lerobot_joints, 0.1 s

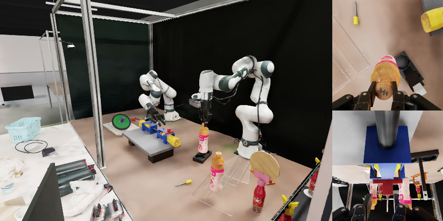R joints -13 52 67 -107 31 167 85, 502 66 235, -3 88 -47, -100 -3 1, 39. L joints 11 -29 -26 -139 -12 112 10, 391 409 316, -1 1 -100, -27 -96 -1, 30. Camera 1284 1222 755, -56 -78 -28, -82 58 0
{"right_j1.pos": -13.1, "right_j2.pos": 51.8, "right_j3.pos": 66.7, "right_j4.pos": -107.4, "right_j5.pos": 31.2, "right_j6.pos": 166.9, "right_j7.pos": 85.0, "right_grip.pos": 45, "left_j1.pos": 11.2, "left_j2.pos": -29.3, "left_j3.pos": -25.8, "left_j4.pos": -138.8, "left_j5.pos": -12.3, "left_j6.pos": 111.6, "left_j7.pos": 9.5, "left_grip.pos": 34}

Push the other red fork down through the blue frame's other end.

{"right_j1.pos": -23.9, "right_j2.pos": 45.2, "right_j3.pos": 72.3, "right_j4.pos": -116.1, "right_j5.pos": 32.9, "right_j6.pos": 164.1, "right_j7.pos": 84.5, "right_grip.pos": 45, "left_j1.pos": 9.9, "left_j2.pos": -28.4, "left_j3.pos": -29.8, "left_j4.pos": -141.0, "left_j5.pos": -14.5, "left_j6.pos": 115.6, "left_j7.pos": 3.5, "left_grip.pos": 0}
